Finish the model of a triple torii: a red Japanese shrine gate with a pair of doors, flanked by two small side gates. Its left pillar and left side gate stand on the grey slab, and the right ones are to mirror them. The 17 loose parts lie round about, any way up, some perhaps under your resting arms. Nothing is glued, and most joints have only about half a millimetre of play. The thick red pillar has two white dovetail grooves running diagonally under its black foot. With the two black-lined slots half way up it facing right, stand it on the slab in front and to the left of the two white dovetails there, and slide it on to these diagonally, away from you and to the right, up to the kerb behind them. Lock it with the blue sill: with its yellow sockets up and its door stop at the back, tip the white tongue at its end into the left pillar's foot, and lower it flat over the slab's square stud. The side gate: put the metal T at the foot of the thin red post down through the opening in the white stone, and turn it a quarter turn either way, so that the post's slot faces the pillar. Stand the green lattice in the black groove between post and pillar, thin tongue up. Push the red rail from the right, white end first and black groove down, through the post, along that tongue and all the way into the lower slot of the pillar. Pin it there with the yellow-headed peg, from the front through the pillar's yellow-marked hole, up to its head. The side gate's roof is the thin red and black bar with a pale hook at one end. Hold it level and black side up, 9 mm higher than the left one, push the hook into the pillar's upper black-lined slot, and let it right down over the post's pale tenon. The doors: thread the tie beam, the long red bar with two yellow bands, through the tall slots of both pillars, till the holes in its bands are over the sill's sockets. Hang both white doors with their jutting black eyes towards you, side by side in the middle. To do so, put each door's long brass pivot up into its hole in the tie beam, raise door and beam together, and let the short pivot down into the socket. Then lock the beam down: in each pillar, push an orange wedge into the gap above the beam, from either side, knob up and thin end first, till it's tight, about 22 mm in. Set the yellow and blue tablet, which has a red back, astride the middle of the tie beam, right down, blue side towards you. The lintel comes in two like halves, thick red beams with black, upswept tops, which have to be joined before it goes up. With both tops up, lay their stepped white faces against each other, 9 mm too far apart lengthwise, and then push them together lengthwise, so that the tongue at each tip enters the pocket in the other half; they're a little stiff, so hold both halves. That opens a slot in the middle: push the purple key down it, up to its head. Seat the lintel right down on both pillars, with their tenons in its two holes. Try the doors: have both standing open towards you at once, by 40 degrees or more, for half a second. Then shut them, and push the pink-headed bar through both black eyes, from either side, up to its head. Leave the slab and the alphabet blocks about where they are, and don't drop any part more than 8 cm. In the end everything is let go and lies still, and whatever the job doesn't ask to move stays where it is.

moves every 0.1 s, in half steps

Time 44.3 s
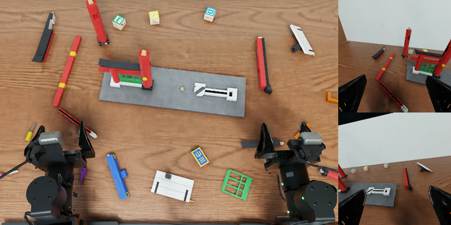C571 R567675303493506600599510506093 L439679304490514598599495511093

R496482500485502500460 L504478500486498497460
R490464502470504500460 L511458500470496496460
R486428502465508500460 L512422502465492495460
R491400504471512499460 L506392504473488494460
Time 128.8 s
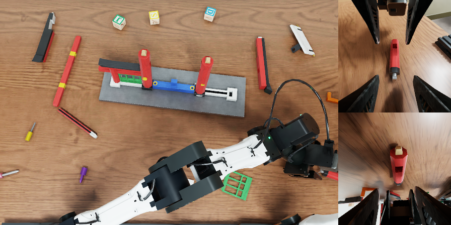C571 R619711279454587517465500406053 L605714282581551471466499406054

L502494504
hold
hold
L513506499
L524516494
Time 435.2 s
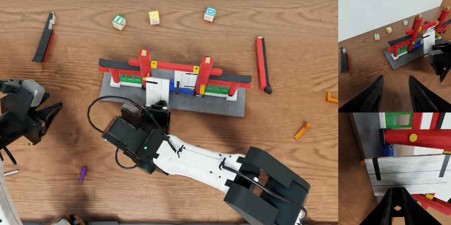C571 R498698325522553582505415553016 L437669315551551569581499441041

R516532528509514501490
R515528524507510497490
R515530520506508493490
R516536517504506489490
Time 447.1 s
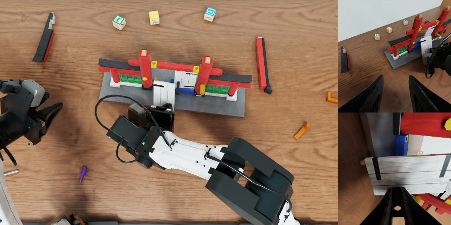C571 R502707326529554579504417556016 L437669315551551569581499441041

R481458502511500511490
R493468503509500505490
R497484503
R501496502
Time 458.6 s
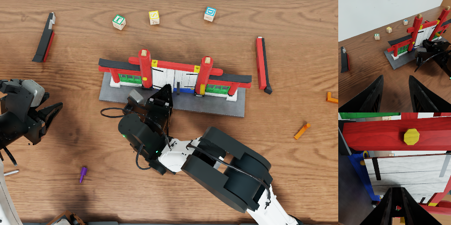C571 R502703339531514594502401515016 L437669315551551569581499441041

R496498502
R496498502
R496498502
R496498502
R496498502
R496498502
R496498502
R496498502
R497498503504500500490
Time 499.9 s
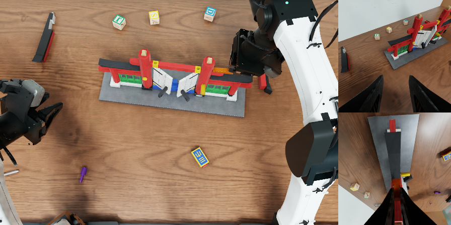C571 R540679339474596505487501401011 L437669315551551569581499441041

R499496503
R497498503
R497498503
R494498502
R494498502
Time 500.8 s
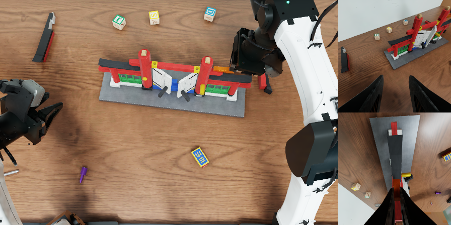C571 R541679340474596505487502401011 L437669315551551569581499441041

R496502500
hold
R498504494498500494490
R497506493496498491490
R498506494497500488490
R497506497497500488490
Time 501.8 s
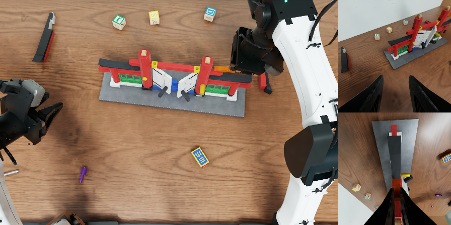C571 R540677339479598506487503401011 L437669315551551569581499441041

R485520500
R486518502495500498490
R486518502
R486518502
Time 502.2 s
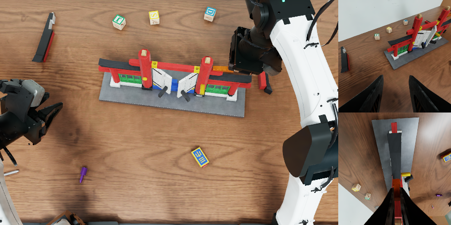C571 R540677340479598506487503401011 L437669315551551569581499441041

R485518500
R484518498
R482516499
R482518499495500498490
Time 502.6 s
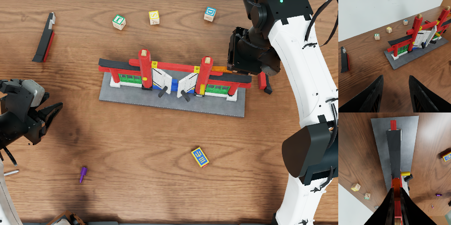C571 R539677339479598506487503401011 L437669315551551569581499441041

R481518502
R481518502
R483518501
R485518500
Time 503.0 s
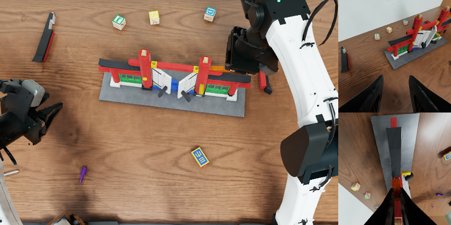C571 R538677340479598506487503401011 L437669315551551569581499441041

R487516499
R488516498
R488516498
R488518498
R488516498
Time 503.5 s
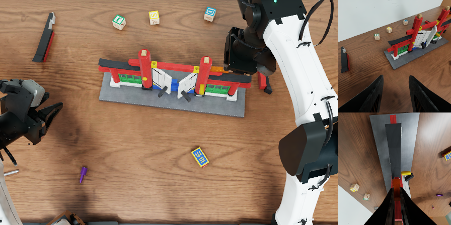C571 R537678340479598505487502401011 L437669315551551569581499441041

R493508499
R499506498
R500506500
R500506500
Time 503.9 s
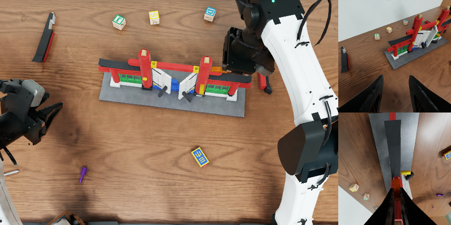C571 R536679340479598505487502401011 L437669315551551569581499441041

R500506500
R501506497
R499506498
R501506497
R501506497
R501506497
R501506497
R493502499
R487500501
R488500503
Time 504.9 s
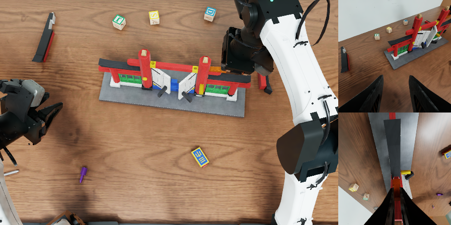C571 R535678340479598504487502401011 L437669315551551569581499441041

R486502502
R482502503
R482502503
R482504503
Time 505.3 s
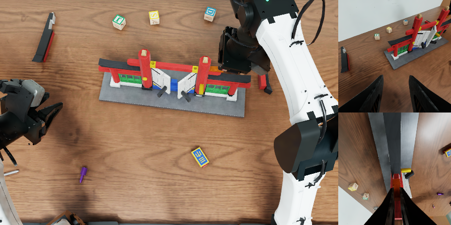C571 R534678340480598504486502401011 L437669315551551569581499441041

R482504503
R484504503
R484504503
R485506500
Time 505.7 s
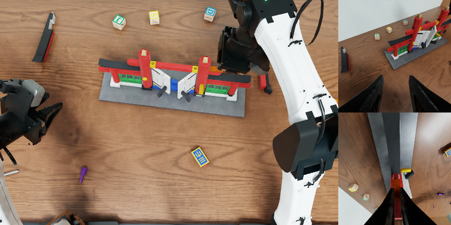C571 R533678340481598504486501401010 L437669315551551569581499441041

R485506500
R485506500
R485506500
R485504500
R485506500
R485506500
R485506500
R485504500
R485506500
R485506500
R485506500
R489502500
R496500500501498502490
R501498502500500500490
R502498499
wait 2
R502498504501500502516
R502498504501500502516
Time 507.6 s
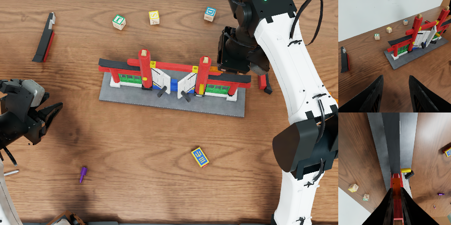C571 R533679340481598503485501401019 L437669315551551569581499441041

R501496502501500502512
R501488502
R501484502
R501484502
R501484502
R501486502
R501486502
R501486502
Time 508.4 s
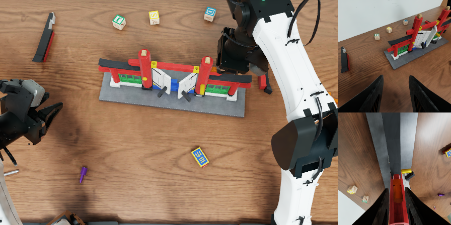C571 R533680341481598503485500401025 L437669315551551569581499441041

R501488502
R502490499
R501492497
R499492498
R499492498
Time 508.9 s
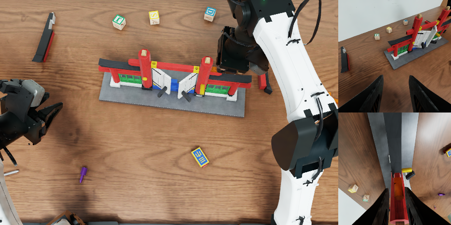C571 R533679341481598504485501401025 L437669315551551569581499441041

R501494497
R500496500
hold
hold
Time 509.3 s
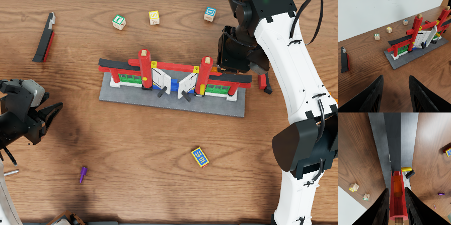C571 R533678341481598504485501401025 L437669315551551569581499441041

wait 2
R506490499
R512476497
R513464501504498498500
R515460504506498498500
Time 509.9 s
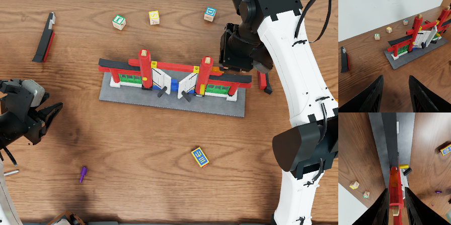C571 R534673339481598505486502401025 L437669315551551569581499441041

R516458506517488493474
R513458510528480490474
R516462506536474487494
R518464501540472483500
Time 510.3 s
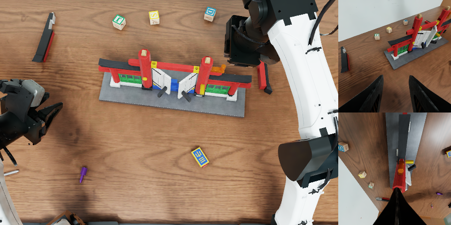C571 R535664341480596520494519402000 L437669315551551569581499441041

R520474496537470480500
R517486495535468476500
R514496496533468475500
R513498494533468475500
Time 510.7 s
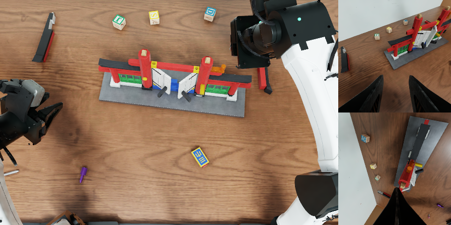C571 R537658341482590540510542410000 L437669315551551569581499441041

R513498494535468474500
R513500494535470474500
R515504496535470474500
R518510497533472475500
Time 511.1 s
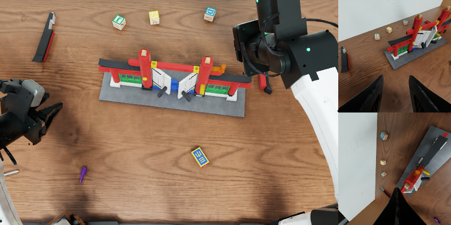C571 R539653341482579559526562426000 L437669315551551569581499441041

R515518496533470475500
R515522496533470475500
R515528496533470475500
R515532496531470476500
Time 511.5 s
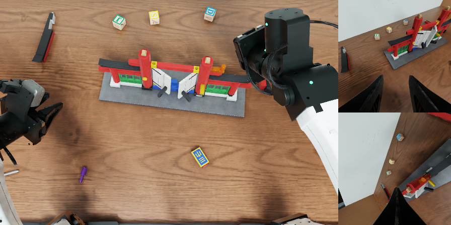C571 R540652341478564574541575448000 L437669315551551569581499441041

R515538496531470476500
R514542496531470476500
R510550493531470476500
R510554493529468477500
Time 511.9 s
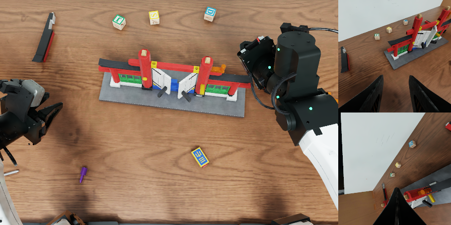C571 R542654342472547584553580473000 L437669315551551569581499441041

R508560492529468477500
R505564491530468478500
R502570490530466478500
R502574488529466477500
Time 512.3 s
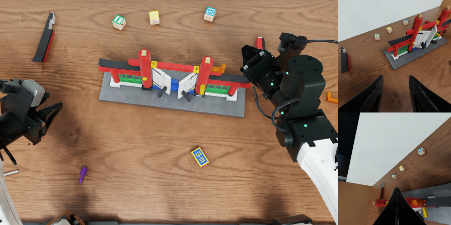C571 R544658342464529588562578500000 L437669315551551569581499441041

R502578488529466477500
R499584487527466477500
R500598489525466478500
R497610488521466478500
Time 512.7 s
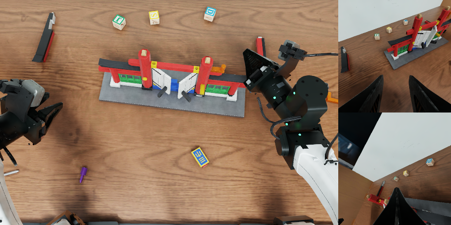C571 R545662342453509588567568529000 L437669315551551569581499441041

R497606488516468480500
R494600485512470482500
R494586485511474485500
R492582486508478488500
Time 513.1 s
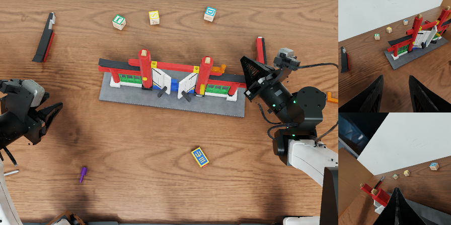C571 R545670342442500582568556548000 L437669315551551569581499441041

R487574486502482490500
R483568486499486492500
R486558487498488494500
R485552489496492495500
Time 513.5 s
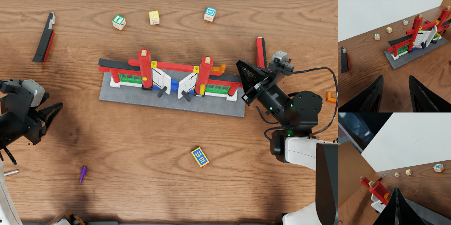C571 R544674342437497578566551555000 L437669315551551569581499441041

R483552492492494497500
R484548494494496496500
R480546493494496496500
R482544494492496497500
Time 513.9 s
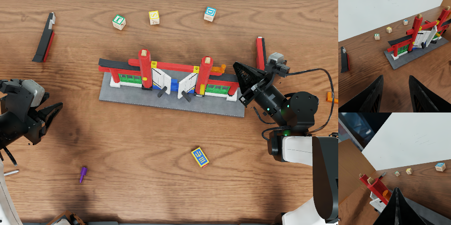C571 R542676342436497576566549557000 L437669315551551569581499441041

R489538494493498499500
R493536494491498499500
R493536494491500499500
R493536494491498499500
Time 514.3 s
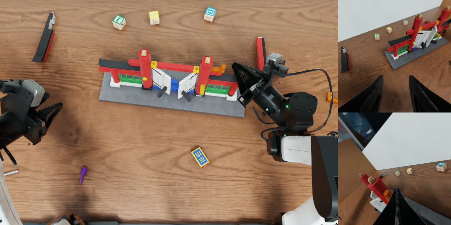C571 R541676342435497576565549558000 L437669315551551569581499441041

R493536494491498499500
R498532494491500499500
R498520494
R498510496
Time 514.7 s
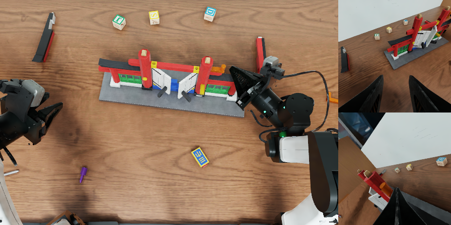C571 R540680341435499576565551556000 L437669315551551569581499441041

R499506498
hold
hold
hold
hold
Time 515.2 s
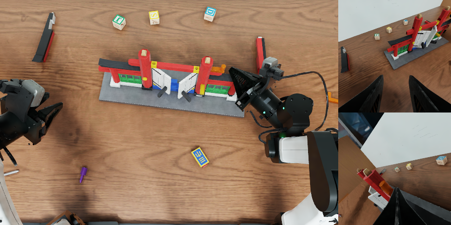C571 R540681341435500576565551556000 L437669315551551569581499441041

R496500502
R492500501
R490500502
R491500504
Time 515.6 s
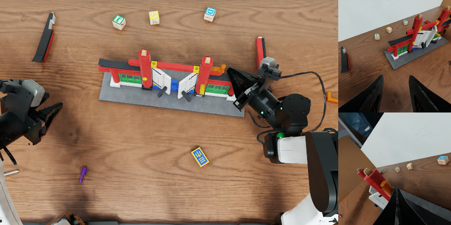C571 R539681341435500576565551556000 L437669315551551569581499441041

R491498504
R489498505
R490496507
R490496507
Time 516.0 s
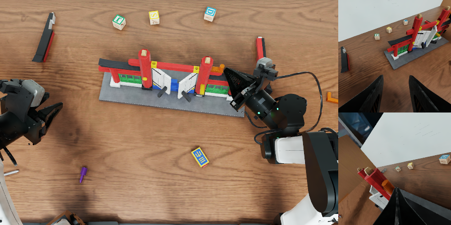C571 R537681341435500576565551556000 L437669315551551569581499441041

R490496507
R490496507
R492496508
R496494506
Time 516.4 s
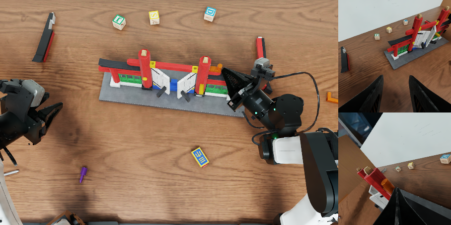C571 R536681341435500576566551556000 L437669315551551569581499441041

R499494507
R498494505
R498494505
R498494505
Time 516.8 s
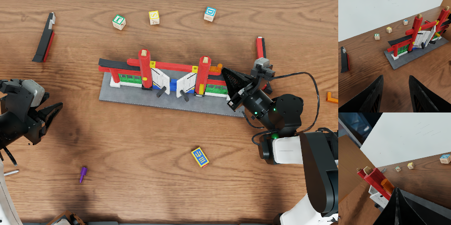C571 R536681341435500576566551555000 L437669315551551569581499441041

R498494505
R498494505
R498494505
R498494505
R497494503
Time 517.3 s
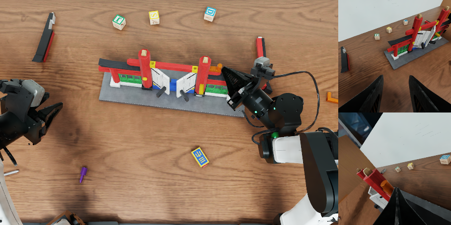C571 R536681342435500576566551555000 L437669315551551569581499441041

R498496501
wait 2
R496498502
R494500502
R494500502
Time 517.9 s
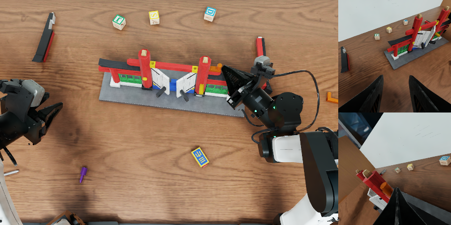C571 R536681342436500577566551555000 L437669315551551569581499441041

R494500501
R493500499
R493500499
R495500498
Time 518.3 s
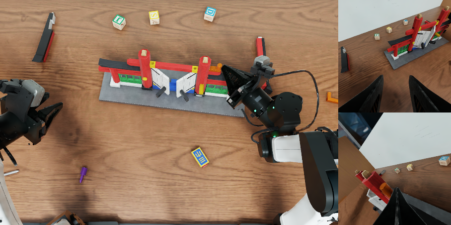C571 R536681343436500577566551555000 L437669315551551569581499441041

R495500498
R495500498
R495500498
R495500498
R495500498
R495500498
R495500498
R495500498
R495500498
R497500497
R497500497
R497500497
R516500497500500500500
R537498495
R551500487
R562500478500498500500
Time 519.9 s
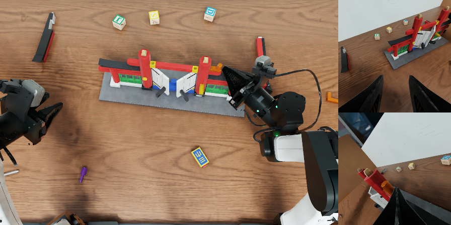C571 R537681342433500574564551558000 L437669315551551569581499441041

R577498487498506501540
R585500494496510502540
R580504514488516503525
R575510533483522505500
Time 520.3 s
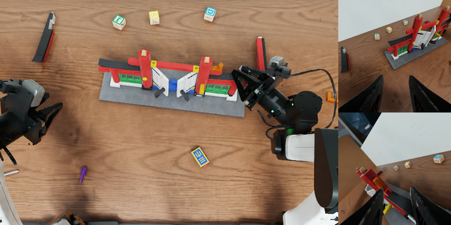C571 R545682341432502573563553557041 L437669315551551569581499441041

R579510553480526509500
R597520574472538510500
R598520571479544507500
R618532582476556506500
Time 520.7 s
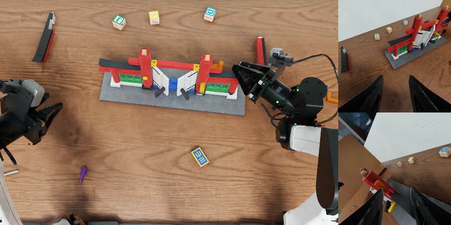C571 R545681344426506567556562555041 L437669315551551569581499441041

R635550592469564504500
R633546587474564500500
R629548573483566496500
R626550561488566492500
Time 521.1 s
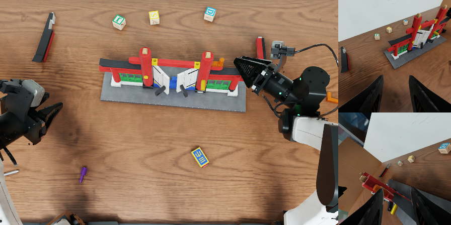C571 R545681348426509566553569550041 L437669315551551569581499441041

R625552559488564492500
R625552559489564489500
R625552559489564489500
R625550559489566489500
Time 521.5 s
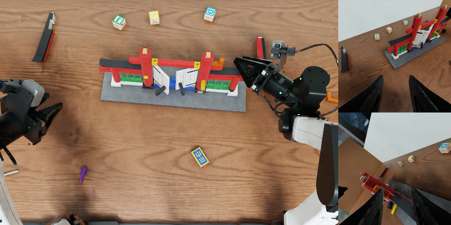C571 R545681348425509566552569550041 L437669315551551569581499441041

R625550559491566489500
R625550559491566489500
R625550559491566489500
R625550559489566489500
R625550559489566489500
R625550559491566489500
R500500500500500500500
hold
R511504504
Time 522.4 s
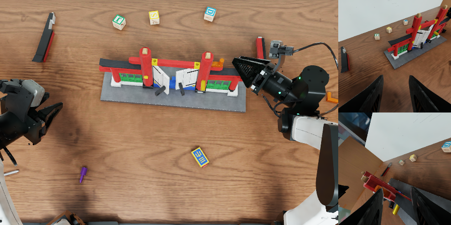C571 R544680347424509564551569551042 L437669315551551569581499441041

R521508508497510499500
R525506509497512499500
R525506509499512498500
R525506509499512498500
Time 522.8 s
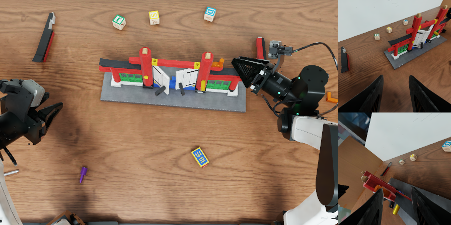C571 R544681347424509564551569551042 L437669315551551569581499441041

R524506509500510500500
R518504507500508500500
R533508501490516502500
R548510495484522503500
R556510493478526505500
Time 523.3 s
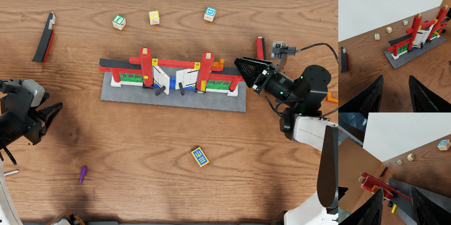C571 R547681347426512567553572545042 L437669315551551569581499441041

R558510493476528506500
R555510492475526507500
R546502487476522506500
R548496484475522507500
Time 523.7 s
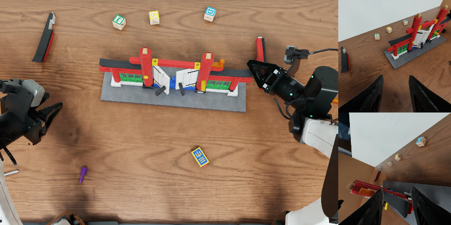C571 R556686347436523574556579524042 L437669315551551569581499441041

R554490483473524507500
R563486488473528507500
R567480495473530507500
R570474501475530507500
